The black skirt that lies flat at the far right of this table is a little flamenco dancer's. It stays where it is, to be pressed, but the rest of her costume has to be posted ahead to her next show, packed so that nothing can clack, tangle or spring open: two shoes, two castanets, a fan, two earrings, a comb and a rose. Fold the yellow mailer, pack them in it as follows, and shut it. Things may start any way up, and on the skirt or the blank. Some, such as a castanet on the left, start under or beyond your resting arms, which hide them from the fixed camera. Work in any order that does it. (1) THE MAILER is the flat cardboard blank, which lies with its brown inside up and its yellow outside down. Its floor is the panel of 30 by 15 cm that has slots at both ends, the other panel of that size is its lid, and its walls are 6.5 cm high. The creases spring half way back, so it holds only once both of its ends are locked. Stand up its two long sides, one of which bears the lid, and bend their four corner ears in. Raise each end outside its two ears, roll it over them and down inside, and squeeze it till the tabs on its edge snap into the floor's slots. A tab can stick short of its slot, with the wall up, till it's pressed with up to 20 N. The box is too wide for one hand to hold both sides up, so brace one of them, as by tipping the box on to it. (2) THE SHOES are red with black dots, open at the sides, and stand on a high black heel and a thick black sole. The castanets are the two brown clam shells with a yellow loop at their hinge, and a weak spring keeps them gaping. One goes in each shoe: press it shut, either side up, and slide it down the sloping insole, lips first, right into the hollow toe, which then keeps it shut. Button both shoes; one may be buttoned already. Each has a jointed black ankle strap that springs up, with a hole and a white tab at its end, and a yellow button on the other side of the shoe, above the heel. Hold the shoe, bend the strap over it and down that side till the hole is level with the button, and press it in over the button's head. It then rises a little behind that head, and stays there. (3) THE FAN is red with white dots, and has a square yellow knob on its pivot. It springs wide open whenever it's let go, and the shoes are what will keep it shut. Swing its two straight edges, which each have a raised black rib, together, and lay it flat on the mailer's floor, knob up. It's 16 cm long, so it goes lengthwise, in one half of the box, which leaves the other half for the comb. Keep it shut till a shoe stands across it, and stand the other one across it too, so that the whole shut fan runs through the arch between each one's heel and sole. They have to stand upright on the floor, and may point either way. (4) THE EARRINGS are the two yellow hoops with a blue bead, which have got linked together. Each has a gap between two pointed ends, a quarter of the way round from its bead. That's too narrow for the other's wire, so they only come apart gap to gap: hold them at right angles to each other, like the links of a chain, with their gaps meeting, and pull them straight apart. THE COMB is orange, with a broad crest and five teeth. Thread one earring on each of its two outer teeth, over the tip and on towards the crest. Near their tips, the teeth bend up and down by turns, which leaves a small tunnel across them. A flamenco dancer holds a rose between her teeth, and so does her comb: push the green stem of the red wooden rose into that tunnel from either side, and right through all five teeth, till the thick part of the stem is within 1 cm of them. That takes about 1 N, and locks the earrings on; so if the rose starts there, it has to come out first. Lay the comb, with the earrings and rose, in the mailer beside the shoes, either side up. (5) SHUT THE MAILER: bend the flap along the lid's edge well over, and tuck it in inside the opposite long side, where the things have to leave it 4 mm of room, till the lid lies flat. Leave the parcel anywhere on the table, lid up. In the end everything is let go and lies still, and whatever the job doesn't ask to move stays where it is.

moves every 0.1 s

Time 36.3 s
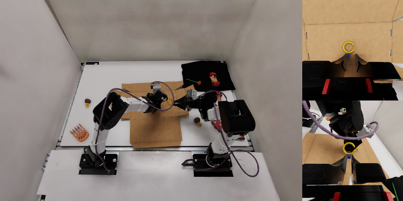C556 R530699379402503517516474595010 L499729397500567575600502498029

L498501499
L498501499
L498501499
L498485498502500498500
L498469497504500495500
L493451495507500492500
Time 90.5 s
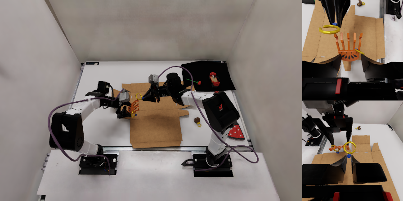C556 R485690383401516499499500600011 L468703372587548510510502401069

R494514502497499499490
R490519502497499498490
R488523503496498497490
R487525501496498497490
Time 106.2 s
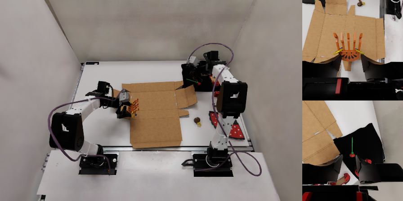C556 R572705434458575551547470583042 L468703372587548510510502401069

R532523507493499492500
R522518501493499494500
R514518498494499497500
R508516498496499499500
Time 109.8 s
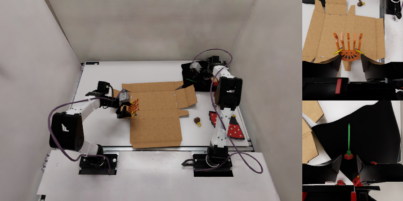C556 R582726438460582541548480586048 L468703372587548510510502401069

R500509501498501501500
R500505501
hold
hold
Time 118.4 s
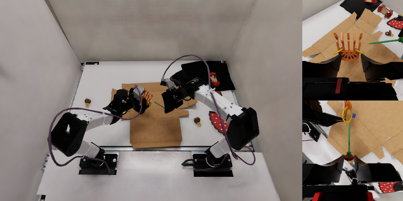C556 R519691363445582514568534565031 L486702385568537564569501427069

R495497508506500500490 L501496506503497499490
R495497508506500500490 L501496506503497499490
R495498508506500500490 L501496507503497499490
R495497508506500500490 L500496507503497499490
R495497508506500500490 L500496507503497499490
R495498507506500500490 L500496507503497499490
R495498507506500500490 L501496507503497499490
R495497507506500500490 L501496506503497499490
R495497507506500500490 L501496507503497499490
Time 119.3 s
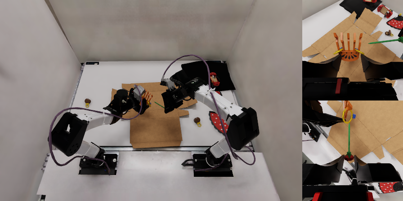C556 R519691363445582514568534565031 L486702385568537563568500427069

R496498507505500500490 L500495507504497499490
R495498507505500500490 L500495507504497499490
R495498507505500500490 L500494507504497499490
R495498507505500500490 L500494507504497499490
R496497507506500500490 L500494507504497499490
R496497507506500500490 L500494507504497499490
R496497507505500500490 L500494507504497499490
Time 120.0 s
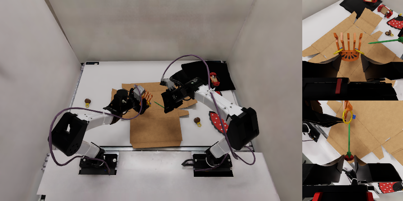C556 R519691363445582515568533565031 L486702385567537564569500427069

R496497506505500501490 L500494507504497499490
R497497506504500501490 L500495506503498499490
R497498506504500501490 L500496504
R497498505504500500490 L501497502
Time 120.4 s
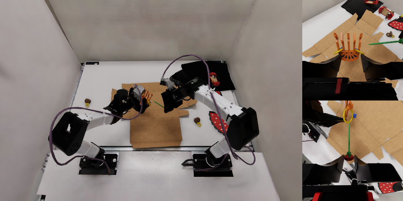C556 R519691363445582515568533566031 L486702386566536565570501428069

R497498505504500500490 L500497502
R497498505504500500490 L500497502
R497498505504500500490 L501497502
R497498505504500500490 L501497502
R497498505503500500490 L501497502
R498498504 L500497502
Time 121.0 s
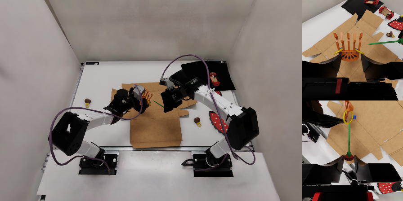C556 R518691364445582517568532566031 L486702386566536566570501429069

R499498503 L501497502
L501497502
L501497502
L501497502
L501497502
L501497502
L501497502
L501497502
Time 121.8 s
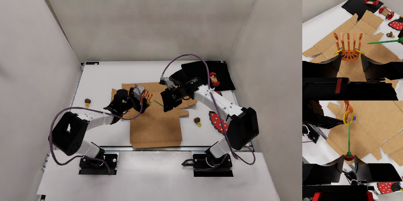C556 R518691365445582518568531566031 L486702387566536566570501429069

L500498501
L500498501
hold
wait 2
R499500501503501503490
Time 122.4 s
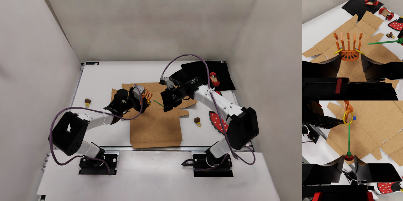C556 R518691365445582518568531566031 L486701387566535566570502429069

R497500502505502505490
R497500503506503506490
R498500501507504507490
R497497501508504508490
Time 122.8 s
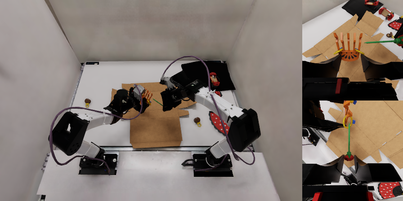C556 R517692366442578523568531567031 L486701387566535566570502429069

R496497502508504509490
R497496501506503507490
R498497501504503505490
R499498500502502503490
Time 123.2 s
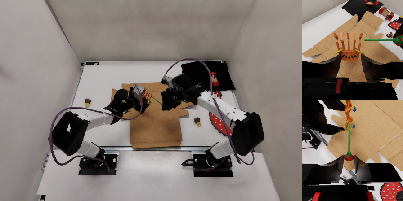C556 R516691368438573529568531566031 L486701387566535566570502429069

R501500498
R502501496
R503502495
R503502495
R503502495
R503502495
R503502495
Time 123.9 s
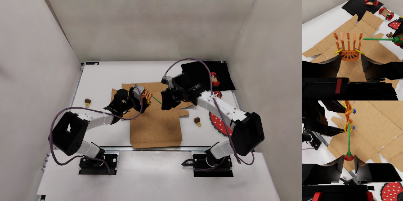C556 R515691368438572530568531566031 L486701387566535566570502429069

R503502495
R503501495
R501499497
hold
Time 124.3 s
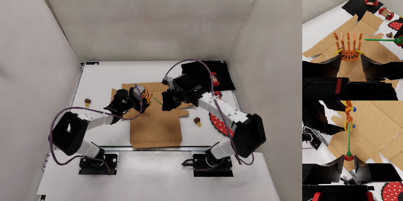C556 R516691367438572530568532566031 L486701387566535566570502429069

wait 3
R498501502
R496500505
R494500507
R492500509500499499490
R492500509
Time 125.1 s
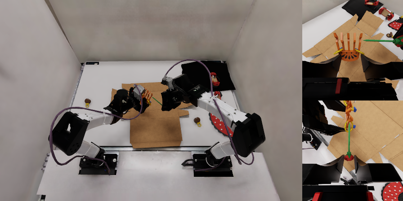C556 R515691367438572530568532566031 L486701387566535566570502429069

R491498511
R491497511
R492496510
R494497508
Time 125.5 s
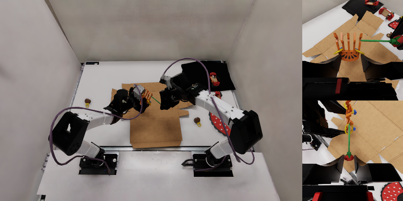C556 R513691369438573530568531566031 L486701387566535566570502429069

R496498506
R496498506
R496498505
R496498506
R496498506
R497498506
R497498506
R497498506
R497498506
R497498506
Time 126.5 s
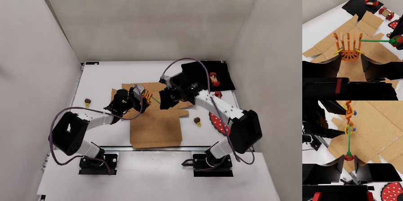C556 R513691369438573530568531566031 L486701387566535566570502429069

R497498505
R499499503
hold
hold
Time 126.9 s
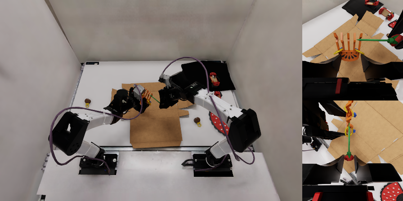C556 R512691370438572530568531566031 L486701387566535566570502429069

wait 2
R501500501
R502501501
R502502502
R500502503
R497502505
R497501505
R496500505
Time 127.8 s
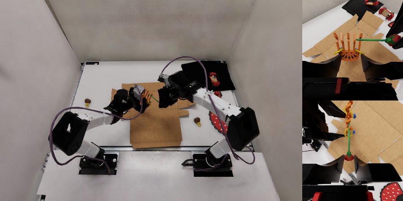C556 R512691372438573529568531566031 L486701387566535566570502429069

R496500505
R497500505
R498500504
hold
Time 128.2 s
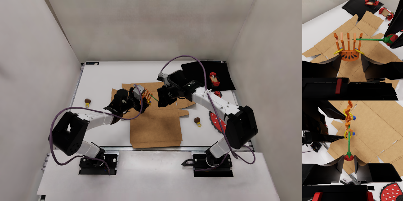C556 R511691373438573529568531566031 L486701387566535566570502429069

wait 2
R500500501
R499499500
R498499500
R497498500500499500490
R496499502
R495499503
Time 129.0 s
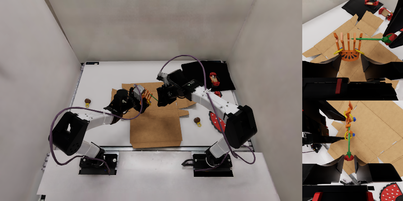C556 R510690374438572530568531567031 L486701387566535566570502429069

R494500504
R494500504
R493499505
R493499505
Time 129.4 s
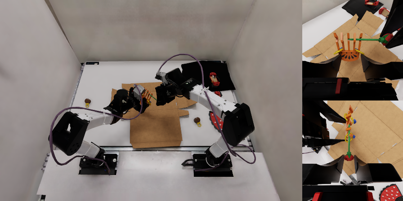C556 R508690375437572529567532567031 L486701387566535566570502429069

R495500503
R498500501
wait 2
R499500500
R498500501
R496500503500499500490
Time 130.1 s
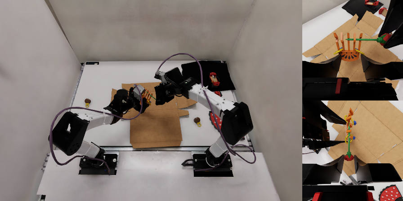C556 R507690376437572529567532567031 L486701387566535566570502429069

R494500505
R494500505
R494500505
R494500505
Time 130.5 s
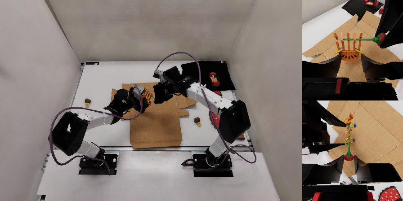C556 R506690378437572528567532567031 L486701387566535566570502429069

R494500505
R496500503
hold
hold
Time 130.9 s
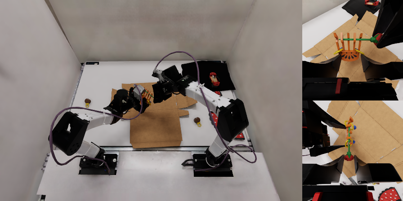C556 R504690379437572528567532567031 L486701387566535566570502429069

hold
R497500502
R494500504
R492500506501499500490
R493500507
R494500505
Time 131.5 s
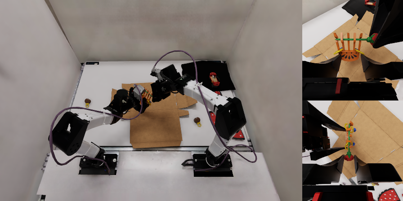C556 R502690381437572528567531568031 L486701387566535566570502429069

R494500506
R494500506
R494500505
R496500503
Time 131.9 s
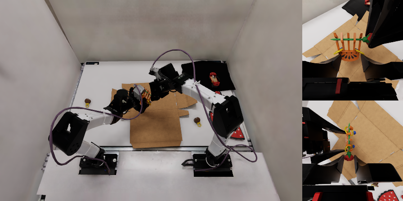C556 R501691383437572528566531568031 L486701387566535566570502429069

hold
hold
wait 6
R500500500500499501514
R500500500500499501505
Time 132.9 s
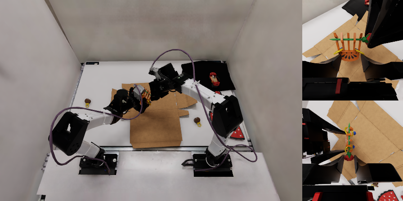C556 R500691383437572529566531568031 L486701387566535566570502429069

hold
hold
hold
hold
hold
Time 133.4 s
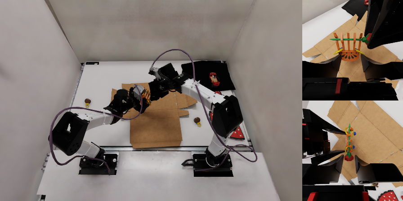C556 R500690383437572529566531568035 L486701387566535566570502429069

R500500500500500500517
R501501500500500500517
R501501499500500500512
hold
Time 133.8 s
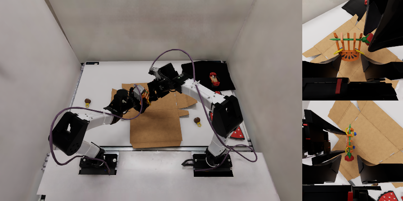C556 R500690383436572529566531569052 L486701387566535566570502429069

R501501499
R502502499
R512499490
R522496480500501500500
R531493470501502500500
R536485465502502502500
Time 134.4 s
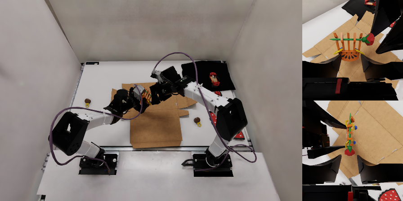C556 R504691377437572528566531568052 L486701387566535566570502429069

R526483477503502502500 L486495500497495503490
R517490488 L471491499494490505490
R509501494 L468489498493488506490
R507508495497501498500 L459489500492485507490
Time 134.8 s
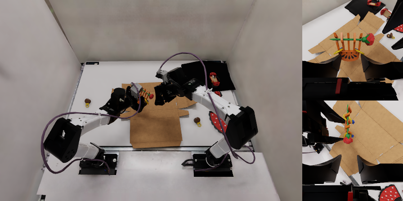C556 R508685374435569532565530569052 L481696386562537569574502433069

R507508495497501498500 L454498498488483509490
R507508495497501498500 L457507496487484509490
R505515492494504496500 L453510492486484508490
R502521490491507494500 L452510489485485508490
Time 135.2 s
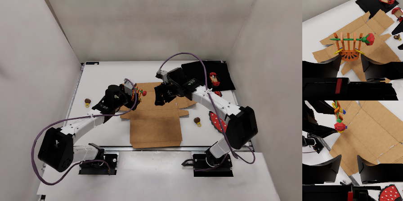C556 R508686374435569531565531569052 L471693386552544574581502442069

R501522489490507493500 L457510490487487506490
R499525489489509492506 L456508489487488506490
R498527487488511491506 L455509486487488505490
R499523489490511491500 L460510486487490505490
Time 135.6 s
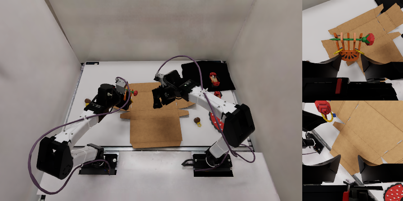C556 R506692371440575528570533563057 L456693383538554575589501455069

R499523489490512490500 L459509484487490504490
R499523490490512490500 L460509483487491504490
R499519492492511491500 L464509484488492504490
R498518492492512491506 L462509483488492505490
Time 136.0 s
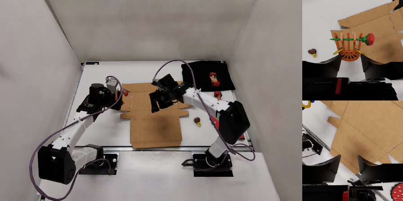C556 R505698368447581526576533555057 L445693381528560575594499465069

R497516493493513490506 L461509482487492505490
R497513494495512491500 L464508484488493504490
R497516493495512490500 L462508482488493504490
R499517492495513490500 L463509480487493504490
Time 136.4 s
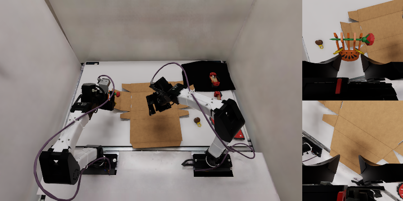C556 R502703366455586524583530547063 L432694377517568572597500477069

R500515493496512490500 L468509481488495503490
R499516493496512490506 L466510479487494503490
R499517493497513489506 L466512476487493502490
R499514494497512490500 L470513478487494502490
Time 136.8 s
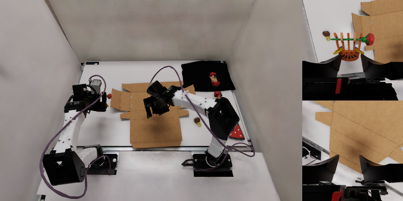C556 R500707364462589524588527540068 L422694374509573568599501485069

R499516493498512489500 L469515476487493501490
R500517493498512488500 L469516474486493500490
R501515494499511489500 L472516476487494499490
R501516493500512489506 L472518474486493498490
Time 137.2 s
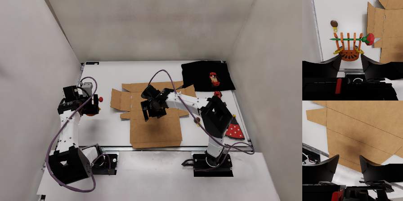C556 R497713361471593523592521532069 L410697368499579562600503498069

R502517493500512488506 L473520473485494498490
R502514494501511489500 L476519474486494497490
R501515494502511488500 L475521473486493497490
R502517493502512487500 L475523472486493497490
